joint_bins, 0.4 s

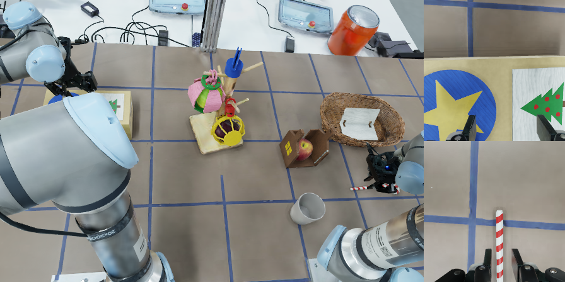R joints 47 -90 139 -139 -89 -137, 353 -516 51, 0 0 -100, 100 7 0, 25. L joints -66 -113 -91 -69 78 24, 623 453 147, 0 -21 -98, 3 -98 21, 66. Camera 1 199 954, 49 -16 -86, -8 -99 14

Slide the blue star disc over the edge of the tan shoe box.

128 128 128 128 128 128 75 126 126 124 134 128 126 2
